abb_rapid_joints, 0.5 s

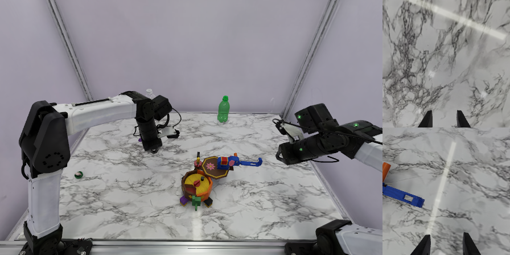R joints 20 59 54 -54 3 3, 247 -317 186, 51 14 -85, 27 -96 1, 29. L joints -39 115 100 -66 -6 29, 336 146 121, 19 -1 -98, -91 -37 -17, 27. Camera -174 1 659, 77 -1 -64, 0 -100 1
T_ROB_R: MoveAbsJ [20.3,59.2,54.4,-53.7,2.7,3.4], vmax, fine, tool0;
T_ROB_R: g_MoveTo 29.5;
T_ROB_L: MoveAbsJ [-39.4,114.8,99.6,-66.2,-5.6,29.5], vmax, fine, tool0;
T_ROB_L: g_MoveTo 27.3;

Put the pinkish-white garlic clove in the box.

T_ROB_R: g_MoveTo 29.7;
T_ROB_L: MoveAbsJ [-30.4,109.3,90.6,-63.1,-8.8,45.9], vmax, fine, tool0;
